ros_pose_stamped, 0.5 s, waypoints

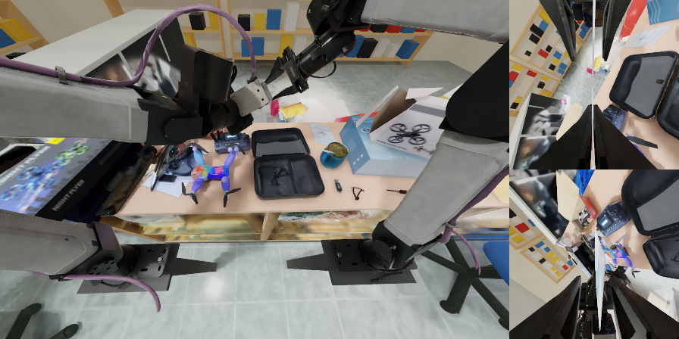R 393 -61 252, 8 76 -65, -56 -50 -66, 39. L 356 10 223, 82 -41 -40, -56 -49 -67, 2. Camera -21 -3 458, 57 -2 -82, -2 -100 1
right_pose: {position: {x: 0.3934, y: -0.0611, z: 0.2517}, orientation: {x: -0.863, y: 0.283, z: 0.089, w: 0.409}}
right_gripper: {position: 0.0394}
left_pose: {position: {x: 0.3561, y: 0.0104, z: 0.2229}, orientation: {x: -0.673, y: 0.496, z: -0.541, w: 0.096}}
left_gripper: {position: 0.0020}

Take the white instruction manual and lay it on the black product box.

right_pose: {position: {x: 0.3882, y: -0.1052, z: 0.2891}, orientation: {x: -0.862, y: 0.285, z: 0.090, w: 0.408}}
right_gripper: {position: 0.0401}
left_pose: {position: {x: 0.3512, y: 0.0520, z: 0.2271}, orientation: {x: -0.706, y: 0.475, z: -0.507, w: 0.137}}
left_gripper: {position: 0.0000}
